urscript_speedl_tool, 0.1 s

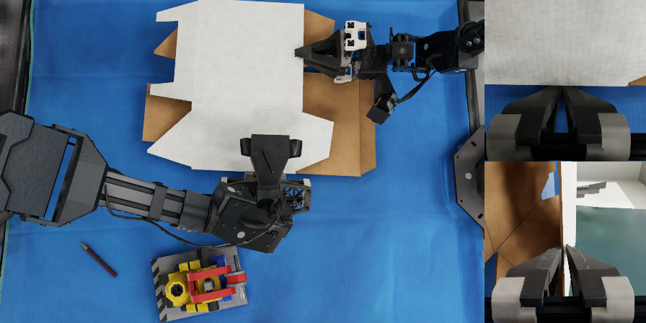R 124 693 337, -99 11 4, -11 -99 -1, 3. L 54 775 133, 2 85 53, 100 -1 -3, 0. Camera 789, 2 98 20, 100 -2 0

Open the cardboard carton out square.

speedl(in_tool([0.084, 0.053, -0.008, 0.00, 0.00, 0.00]), a=5) # right
rq_move(255) # right
speedl(in_tool([0.002, 0.002, -0.003, 0.00, 0.00, 0.00]), a=5) # left
rq_move(255) # left
